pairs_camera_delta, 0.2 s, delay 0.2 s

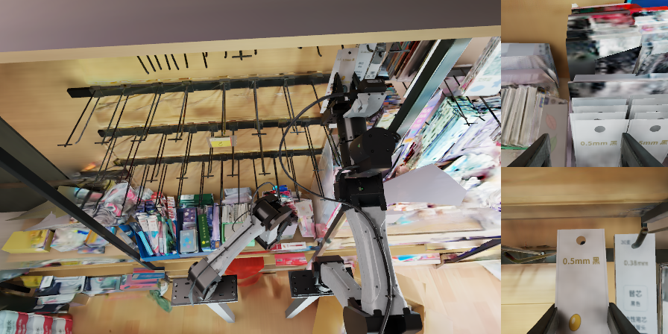R 204 -189 565, -6 -98 17, 100 -6 2, 33. L 85 224 1272, -6 -39 92, 100 -9 3, 46. Camera 1420, -2 -56 -83

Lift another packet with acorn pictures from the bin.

R: position x=+1 y=-5 z=+17 rotation rx=-2.2 ry=+0.1 rz=+0.6 grip=-5 | L: position x=+5 y=-7 z=+0 rotation rx=+1.1 ry=+0.6 rz=-0.1 grip=-1
